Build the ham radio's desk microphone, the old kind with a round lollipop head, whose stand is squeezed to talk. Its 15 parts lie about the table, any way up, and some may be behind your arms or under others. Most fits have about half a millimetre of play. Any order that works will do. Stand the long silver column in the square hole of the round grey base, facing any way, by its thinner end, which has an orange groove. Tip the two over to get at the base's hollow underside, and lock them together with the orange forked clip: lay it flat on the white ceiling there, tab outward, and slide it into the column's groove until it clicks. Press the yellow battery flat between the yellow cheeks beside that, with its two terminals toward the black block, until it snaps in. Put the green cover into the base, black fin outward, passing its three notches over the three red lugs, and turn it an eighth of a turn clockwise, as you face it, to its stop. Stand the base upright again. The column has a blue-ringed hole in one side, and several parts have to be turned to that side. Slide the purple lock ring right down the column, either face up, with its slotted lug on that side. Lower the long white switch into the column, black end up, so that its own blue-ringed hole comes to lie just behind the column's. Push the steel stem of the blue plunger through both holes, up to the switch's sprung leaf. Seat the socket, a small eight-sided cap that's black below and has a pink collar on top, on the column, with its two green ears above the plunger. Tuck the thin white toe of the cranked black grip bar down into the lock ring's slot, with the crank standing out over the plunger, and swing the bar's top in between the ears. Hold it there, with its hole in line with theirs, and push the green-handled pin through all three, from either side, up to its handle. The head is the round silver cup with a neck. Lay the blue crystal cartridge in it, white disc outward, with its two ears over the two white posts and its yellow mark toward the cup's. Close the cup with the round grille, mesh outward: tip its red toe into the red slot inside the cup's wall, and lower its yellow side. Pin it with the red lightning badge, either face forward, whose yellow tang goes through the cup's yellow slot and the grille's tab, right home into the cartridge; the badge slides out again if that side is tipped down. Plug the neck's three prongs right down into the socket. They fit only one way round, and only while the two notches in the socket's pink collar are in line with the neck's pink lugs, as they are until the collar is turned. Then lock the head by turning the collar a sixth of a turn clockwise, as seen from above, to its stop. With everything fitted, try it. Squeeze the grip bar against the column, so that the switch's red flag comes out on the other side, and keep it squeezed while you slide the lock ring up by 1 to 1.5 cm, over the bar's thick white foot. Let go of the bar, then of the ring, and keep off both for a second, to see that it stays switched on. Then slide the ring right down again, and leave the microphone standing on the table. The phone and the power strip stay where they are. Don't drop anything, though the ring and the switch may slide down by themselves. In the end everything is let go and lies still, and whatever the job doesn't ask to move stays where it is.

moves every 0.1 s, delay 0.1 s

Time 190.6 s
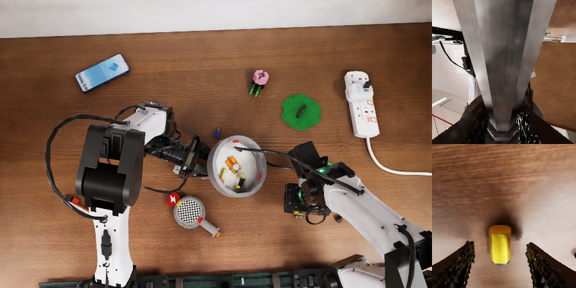C569 R554725293500600500600500492054 L505702310593516467533501594030

R500503499
hold
hold
hold
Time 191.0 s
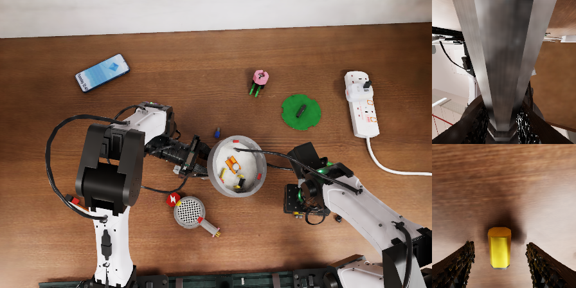C569 R554726292500600500600500492054 L505702310593516467533501594030

R499500500499499500460
R499500500499499500460
R499500500500500501476
R499499501500500501489
